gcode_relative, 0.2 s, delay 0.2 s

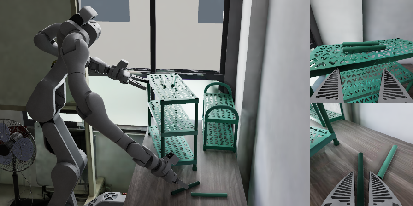R 535 -225 40, 55 44 -71, 62 -78 0, 41. L 287 263 420, 93 0 -36, -1 -100 -3, 118. Camera 538 -1770 1049, -9 94 -34, 100 10 0

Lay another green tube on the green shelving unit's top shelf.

T1 G91 G1 X4.5 Y3.9 Z-5.5 A0.0 B0.0 C0.0 S39.5
